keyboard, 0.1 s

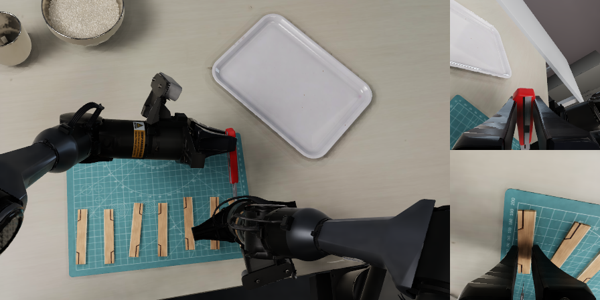R 110 832 175, -2 97 22, -97 3 -25, 14. L 78 744 281, 97 23 8, 23 -75 -62, 16. Camera 850, 10 94 33, 99 -10 0

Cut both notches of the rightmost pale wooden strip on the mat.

R> d1 f1 x14 L> d1 f2 s1 x16
